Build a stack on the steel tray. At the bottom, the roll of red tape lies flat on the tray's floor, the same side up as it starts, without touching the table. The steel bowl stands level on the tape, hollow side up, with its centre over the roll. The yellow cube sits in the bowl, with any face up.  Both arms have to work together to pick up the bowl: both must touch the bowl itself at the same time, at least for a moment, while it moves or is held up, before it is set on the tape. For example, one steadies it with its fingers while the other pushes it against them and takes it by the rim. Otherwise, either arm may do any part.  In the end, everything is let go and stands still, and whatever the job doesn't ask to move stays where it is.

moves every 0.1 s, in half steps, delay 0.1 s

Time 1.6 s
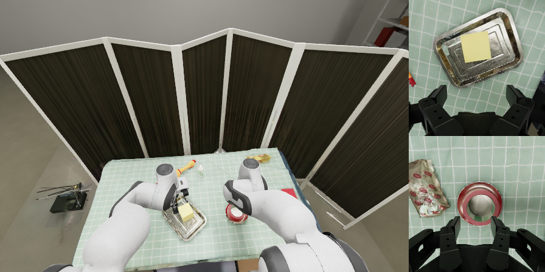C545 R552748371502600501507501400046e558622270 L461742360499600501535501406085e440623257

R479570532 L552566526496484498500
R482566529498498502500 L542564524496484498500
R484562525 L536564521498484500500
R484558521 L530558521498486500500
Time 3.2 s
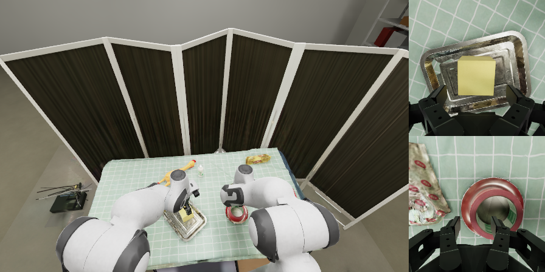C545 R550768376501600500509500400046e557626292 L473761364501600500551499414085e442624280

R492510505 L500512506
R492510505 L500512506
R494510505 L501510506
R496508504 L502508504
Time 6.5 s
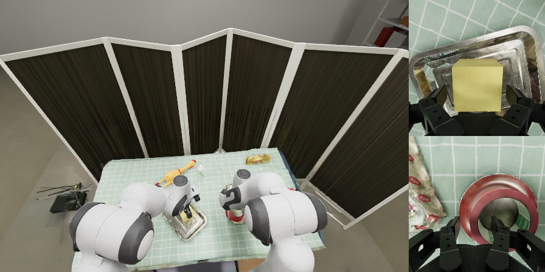C545 R549779377500600500509500400046e557630302 L473773365499600500548501412085e441627292

R502526504 L498532500
R502528504 L498532498
R502524504 L498530498
R502522504 L500524498
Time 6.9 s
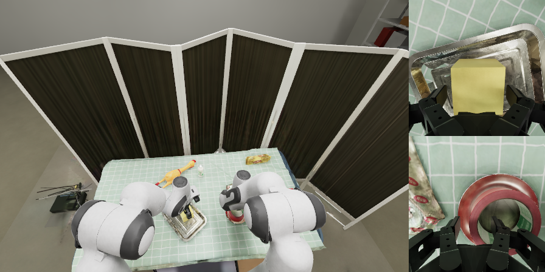C545 R549781377500600500509500400046e557630304 L472776365499600500548501412085e441628294

R501518506 L500520498
R501516506 L500518498
R501514506 L500516498
R501514506 L500516498
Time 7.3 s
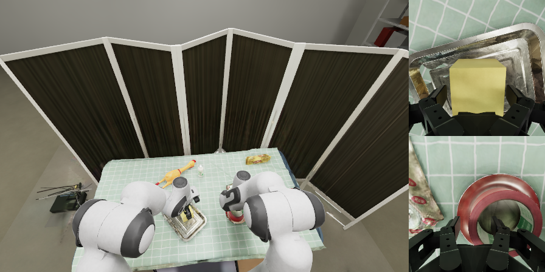C545 R549782377500600500509500400046e557631305 L472777365499600500548500412085e441629295

R501512506 L500514498
R500510506 L500512498
R500506506 L500506500
R500502504
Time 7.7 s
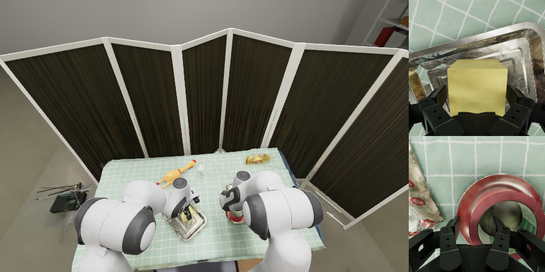C545 R549783377500600500509500400046e556632306 L472779364500600500548500412085e441629297

hold
R502496500 L500496502
R502496498 L500496502
R500496498 L500496502
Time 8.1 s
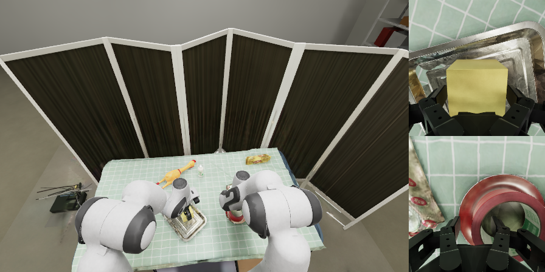C545 R549784378500600500510500400046e556632307 L472779364500600500548500412085e441630297

R500496498 L500496502
R500496498 L500496502
R500496498 L500496502
R500496498 L500496502
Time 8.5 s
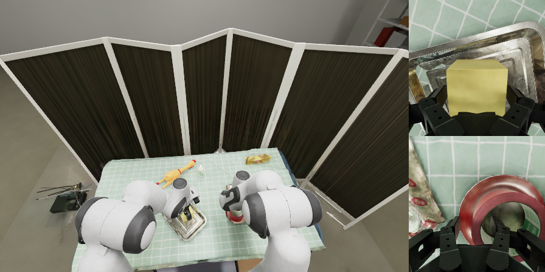C545 R549784378500600500510500400046e556632307 L472779364500600500548500412085e441630297

R500496498 L500496502
R500496498 L500496502
R500496498 L500496500
R500496498
R500496498
R500496498
R500496498
R500496498
R500498496
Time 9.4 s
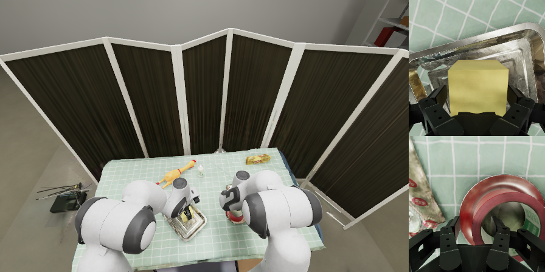C545 R549783378500600500509500400046e556632307 L472779365500600500548500412085e441630297

R500500496
R500500494500498500460 L500500496498500500460
R500500494500498500460 L500500496498500500460
R500500494500500500460 L500500496498500500460
